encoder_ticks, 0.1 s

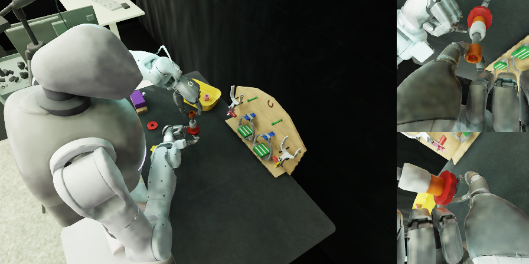R joints 20 -26 32 104 96 1 9, 407 38 98, 100 1 -7, 0 -100 -9, 64, tips -57 -60 202, -56 -139 201, -27 -79 96, -7 -82 91, 12 -87 82. L joints 75 -51 17 116 -101 35 -18, 406 47 214, 1 -10 -99, 90 -44 5, 25, tips -50 78 194, -50 114 195, -26 79 97, -7 82 92, 11 86 82. Camera 86 -554 926, 32 54 -78, 86 -51 0
2273,1750,2417,3227,3143,2060,2155,64,-57,-60,202,-56,-139,201,-27,-79,96,-7,-82,91,12,-87,82,2900,1472,2240,3370,901,2445,1848,25,-50,78,194,-50,114,195,-26,79,97,-7,82,92,11,86,82

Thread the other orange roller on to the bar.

2273,1750,2417,3227,3143,2060,2155,21,-58,-59,202,-56,-138,201,-27,-79,96,-7,-82,91,12,-87,82,2896,1472,2236,3367,894,2438,1852,0,-50,77,194,-50,113,195,-26,79,97,-7,82,92,11,86,82
